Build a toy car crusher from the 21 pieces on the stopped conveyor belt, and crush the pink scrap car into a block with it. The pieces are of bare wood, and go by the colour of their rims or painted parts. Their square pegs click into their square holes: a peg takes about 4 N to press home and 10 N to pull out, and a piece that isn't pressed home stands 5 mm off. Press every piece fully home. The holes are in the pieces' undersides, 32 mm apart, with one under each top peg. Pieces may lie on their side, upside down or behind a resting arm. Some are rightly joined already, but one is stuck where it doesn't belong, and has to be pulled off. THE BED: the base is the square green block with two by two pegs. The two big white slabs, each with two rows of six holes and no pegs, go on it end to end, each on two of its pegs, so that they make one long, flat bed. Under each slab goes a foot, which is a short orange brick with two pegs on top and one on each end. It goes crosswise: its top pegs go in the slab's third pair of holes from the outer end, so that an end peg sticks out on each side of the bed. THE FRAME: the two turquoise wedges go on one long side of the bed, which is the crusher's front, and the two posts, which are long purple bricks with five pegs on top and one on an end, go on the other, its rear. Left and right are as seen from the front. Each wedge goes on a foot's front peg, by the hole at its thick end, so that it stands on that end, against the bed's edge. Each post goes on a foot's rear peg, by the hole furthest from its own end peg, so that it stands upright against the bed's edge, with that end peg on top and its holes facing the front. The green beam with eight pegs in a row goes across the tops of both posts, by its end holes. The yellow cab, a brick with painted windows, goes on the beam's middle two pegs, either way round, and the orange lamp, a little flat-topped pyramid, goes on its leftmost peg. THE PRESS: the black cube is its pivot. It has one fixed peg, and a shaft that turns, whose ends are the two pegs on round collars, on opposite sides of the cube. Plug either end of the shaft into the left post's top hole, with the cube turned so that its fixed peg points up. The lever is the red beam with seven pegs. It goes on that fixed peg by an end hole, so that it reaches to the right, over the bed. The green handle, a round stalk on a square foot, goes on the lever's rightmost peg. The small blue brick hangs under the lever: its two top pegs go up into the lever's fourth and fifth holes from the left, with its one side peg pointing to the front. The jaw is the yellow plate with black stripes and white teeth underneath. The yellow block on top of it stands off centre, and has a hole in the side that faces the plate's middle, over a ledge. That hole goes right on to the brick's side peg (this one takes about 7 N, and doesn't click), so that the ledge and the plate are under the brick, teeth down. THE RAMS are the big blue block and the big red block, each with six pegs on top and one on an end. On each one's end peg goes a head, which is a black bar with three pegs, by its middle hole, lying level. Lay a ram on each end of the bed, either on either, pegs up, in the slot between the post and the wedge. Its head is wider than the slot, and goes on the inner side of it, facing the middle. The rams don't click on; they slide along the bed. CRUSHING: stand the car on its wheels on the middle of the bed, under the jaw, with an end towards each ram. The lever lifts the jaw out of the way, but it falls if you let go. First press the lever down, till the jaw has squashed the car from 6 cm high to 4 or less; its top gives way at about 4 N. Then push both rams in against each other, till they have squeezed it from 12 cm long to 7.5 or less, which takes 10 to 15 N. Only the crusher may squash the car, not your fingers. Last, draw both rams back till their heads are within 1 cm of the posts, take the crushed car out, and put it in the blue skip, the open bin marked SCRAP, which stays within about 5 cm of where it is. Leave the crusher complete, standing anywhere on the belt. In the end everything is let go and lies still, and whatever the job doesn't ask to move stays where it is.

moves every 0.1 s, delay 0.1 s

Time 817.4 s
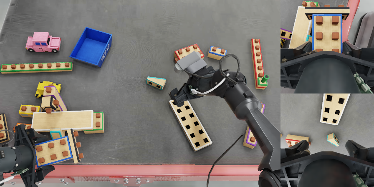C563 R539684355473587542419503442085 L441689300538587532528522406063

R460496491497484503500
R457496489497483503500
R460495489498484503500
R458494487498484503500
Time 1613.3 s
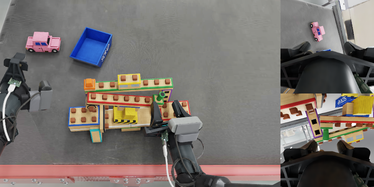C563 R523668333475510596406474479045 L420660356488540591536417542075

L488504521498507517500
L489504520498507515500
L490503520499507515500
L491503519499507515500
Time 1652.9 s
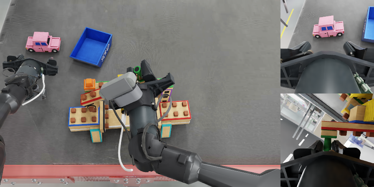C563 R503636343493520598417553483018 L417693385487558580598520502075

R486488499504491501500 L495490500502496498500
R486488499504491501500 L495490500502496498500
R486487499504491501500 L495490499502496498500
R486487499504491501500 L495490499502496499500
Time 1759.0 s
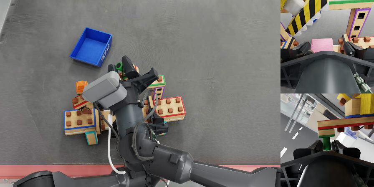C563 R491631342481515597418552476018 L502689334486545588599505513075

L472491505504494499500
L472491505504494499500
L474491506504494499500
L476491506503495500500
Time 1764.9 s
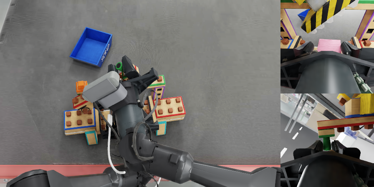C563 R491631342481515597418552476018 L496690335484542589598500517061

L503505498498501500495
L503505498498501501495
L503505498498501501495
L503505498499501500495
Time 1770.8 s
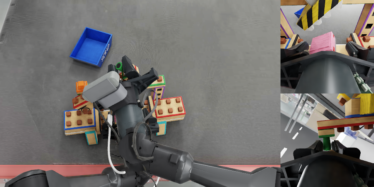C563 R491631342481515597418552476018 L496692335487545589599502513085

L498505501
L498505501
L499505501
L499505500
L499504500
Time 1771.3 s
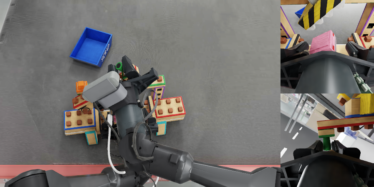C563 R491631342481515597418552476018 L496692335487545588599502514085

L500504500
L500504500
L500504500
L500504500
L500504500
L501504500
L501503500
hold
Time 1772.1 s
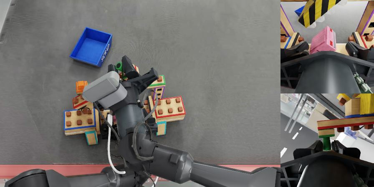C563 R491631342481515597418552476018 L496694335488547588599500513085

L497495502
L497494502502500502500
L497494502502500502500
L497494502502500503500
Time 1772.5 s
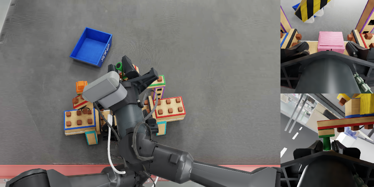C563 R491631342481515597418552476018 L497695335489548587599498514085

L497494502502500503500
L497494502502500503500
L498494502502500503495
L499495502502500503495
L498494502502500503495
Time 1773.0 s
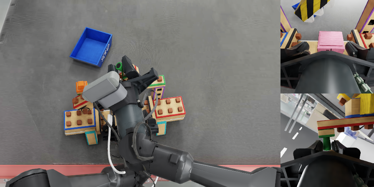C563 R491631342481515597418552476018 L497695334489548587599497514083

L497494502503500504495
L497494502503499504495
L496493503503499504495
L495493502503499504495
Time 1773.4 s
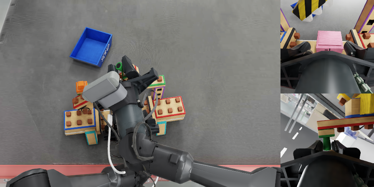C563 R491631342481515597418552476018 L498695335490548587599496513076

L495494502502499504495
L494493502502499504495
L494493502503499505495
L494494502503499505495
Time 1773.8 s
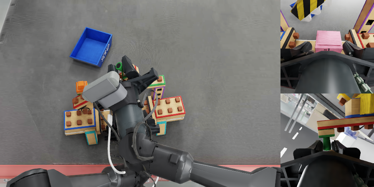C563 R491631342481515597418552476018 L498695335491548587599495513069

L493493502503499505495
L493493502503499505495
L493491503503498504495
L494489503503498503495
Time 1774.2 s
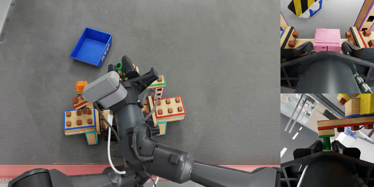C563 R491631342481515597418552476018 L498697334491549587599498512064

L494488503503498503495
L494488503504498503495
L493485503503498503508
L493482502502499503500
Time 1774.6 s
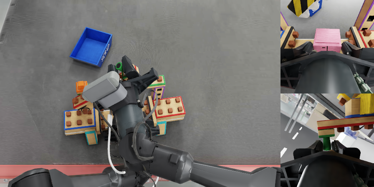C563 R491631342481515597418552476018 L498697334491549587599498512063

L490477501501500504500
L487473500500500504500
L485471498496501505500
L483471497494502505500
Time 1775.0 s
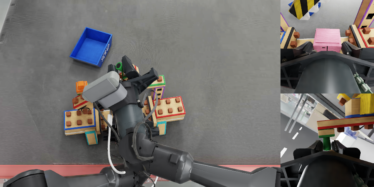C563 R491631342481515597418552476018 L498696333492553585600501509063

L484473495492503504500
L486475492492505503500
L489478489494506501500
L491481488497506500500
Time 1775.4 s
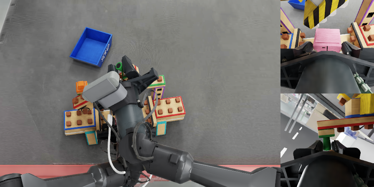C563 R491631342481515597418552476018 L495692329495562578600505503063

L493483487499506499500
L495485485501506498500
L496486484502506498500
L496487485503505497500
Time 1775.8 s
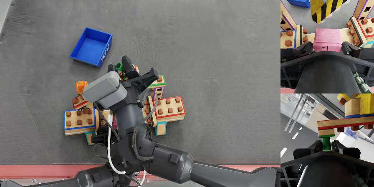C563 R491631342481515597418552476018 L494691323501566575600503497063

L496487486504504496500
L496486487505504496500
L495485488505504497500
L494485490505504497500
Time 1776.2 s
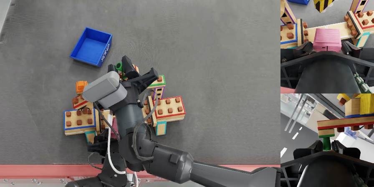C563 R491631342481515597418552476018 L493690316507565575600500492063

L493485491504504498500
L492485492504503498500
L490484494504503498500
L489484496503502499500
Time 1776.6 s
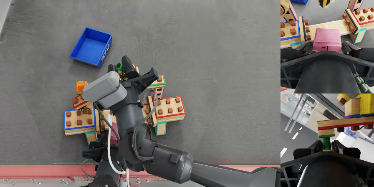C563 R491631342481515597418552476018 L491689312512565575599497487063

L487483499502501499500
L486484501501501499500
L483486502500500499500
L481487504499500499500
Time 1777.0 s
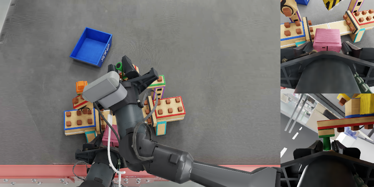C563 R491631342481515597418552476018 L487686310515564575599494486063

L481487505499499499500
L482488505498499499500
L483488504498500498500
L484488504498500497500
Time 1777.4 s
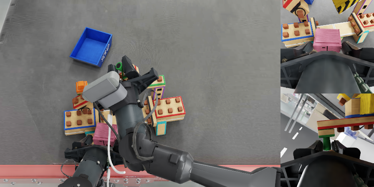C563 R491631342481515597418552476018 L481683310515566573599490488063

L490490504
L493491504500501498500
L494492503500501499500
L494491503500501498500
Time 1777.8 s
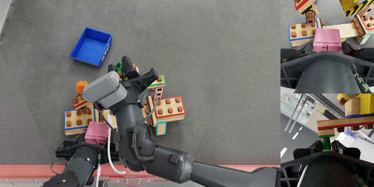C563 R491631342481515597418552476018 L476681310516568572599487490063

L496492503
L496492503500502498500
L496492503500502498500
L497491503500502498500
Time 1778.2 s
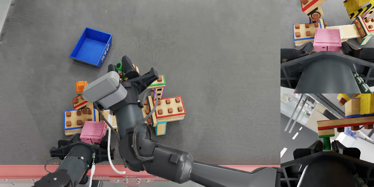C563 R491631342481515597418552476018 L473680310517569571598484492063

L500492502
L503494502
L505495502
L505495503
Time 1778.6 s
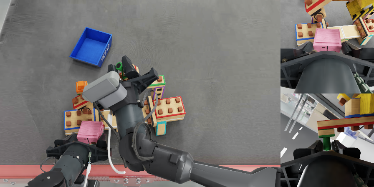C563 R491631342481515597418552476018 L472679310517569570598484492063

L505495503
L505495503
L505495503
L505495503
L505495502
L505495502
L505495502
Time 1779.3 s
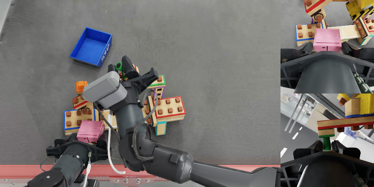C563 R491631342481515597418552476018 L472679310517569570598484491063

L505495501
L505495502
R501501501500500502500 L500496502499498496500
R503502501499500503500 L495496501498495493500
R505504501499500504500 L491494502497491489500
R507505501499500505500 L489493503496488486500
R507506502500500505500 L488492503496486483500
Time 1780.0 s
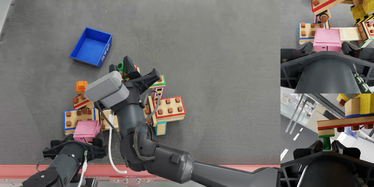C563 R492632342482516597416549476018 L469679311517569570597477499063

R507505502500500505500 L488492503496486482500
R508506502500500505500 L488492503496486481500
R508507502500500506500 L489492503497486481500
R509508502500500506500 L491492503497486481500
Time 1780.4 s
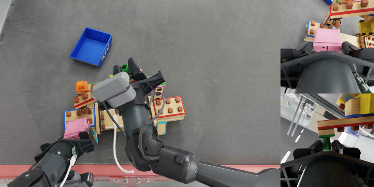C563 R495634342481515597413543476018 L462677311516569571589458520063

R510508502499500506500 L492491503497485481500
R510509502499500507500 L493491504497486480500
R510509502499500507500 L493490504497486480500
R510510502500500508500 L494490504497486480500
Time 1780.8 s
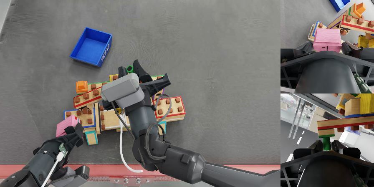C563 R499637343480515597410536475018 L456675312515568572574444537063

R510511502500500508500 L495490504497486480500
R511511502499500508500 L496490505498486479500
R511511503499500508500 L497489505499486479500
R511512502499500508500 L498488506499486479500
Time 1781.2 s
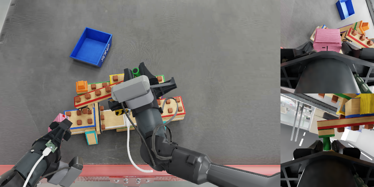C563 R502640344478515596407528475018 L451673312514567573554433551063

R511512502500500509500 L499487507499486479500
R511512502500501509500 L500487508499487478500
R511512502500501509500 L501485509500487478500
R511512502499501509500 L502483511501486478500
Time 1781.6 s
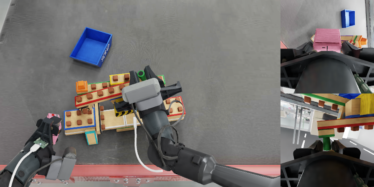C563 R505644344476513596405518474018 L446672313512567573530427561063

R512512502499501510500 L502482512501486478500
R512512502500501510500 L502480515502486478500
R511512502500502510500 L503479516502486478500
R511512502500502509500 L503479518502485478500
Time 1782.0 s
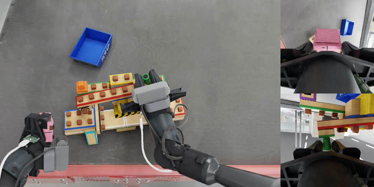C563 R508649345475513596404508473018 L442671314509566574504425566063

R511511502500502509500 L504480520502485478500
R511512502501502509500 L504481523502485478500
R511512502501502510500 L503482526502485478500
R511511503501502510500 L504483528502486479500
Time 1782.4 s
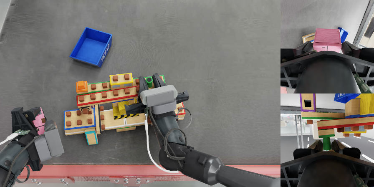C563 R511654345473512595404498473018 L438668318505565575477427565063

R510511503501503509500 L504483530502486480500
R510510503501503509500 L505483531502487481500
R510510504502504508500 L505483531503488481500
R509510504502504508500 L506483531503489482500
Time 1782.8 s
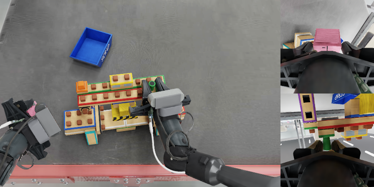C563 R512658345471513595405489472018 L436667323502567574457434562063

R509509503503504508500 L506482531504489482500
R509508503503504508500 L506482531505490483500
R509508503503504507500 L505482531505490483500
R508507504503503507500 L506482531506491483500
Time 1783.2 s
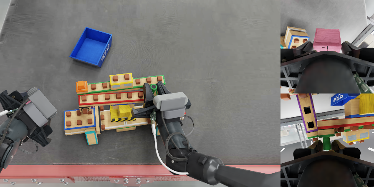C563 R514662345470512595406479473018 L434667329500569572440442556063

R507506504504503506500 L506481532506491484500
R506505503504503506500 L507481532507491484500
R506504503504503505500 L506481532507491484500
R505503503504503504500 L506481531507492484500
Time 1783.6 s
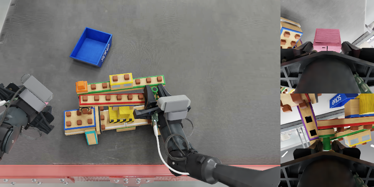C563 R515666345469512594408472474018 L433667335499570571428451548063

R505502503505503504500 L506481531507492485500
R505501502505504503500 L507481531507492485500
R505500502505503503500 L507481532508492485500
R504496502506503501500 L507480532508493485500
